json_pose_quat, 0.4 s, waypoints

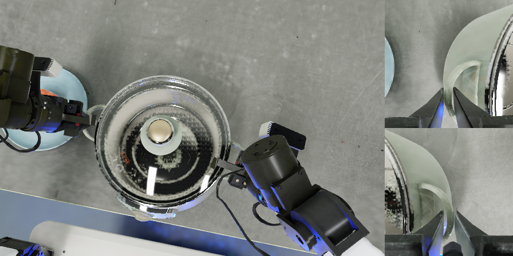R 251 -65 148, 33 31 -89, -11 -93 -36, 11. L 281 230 149, 22 -38 -90, -7 -92 38, 10. Camera 149 3 791, 24 5 -97, 19 -98 0
{"right": {"position": [0.251, -0.065, 0.148], "rotation": [0.172, -0.969, 0.083, -0.154], "gripper": 0.011}, "left": {"position": [0.281, 0.230, 0.149], "rotation": [0.196, 0.974, -0.011, 0.114], "gripper": 0.010}}

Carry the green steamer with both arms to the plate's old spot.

{"right": {"position": [0.259, -0.067, 0.159], "rotation": [0.174, -0.965, 0.088, -0.174], "gripper": 0.000}, "left": {"position": [0.292, 0.231, 0.162], "rotation": [0.200, 0.968, -0.014, 0.149], "gripper": 0.000}}
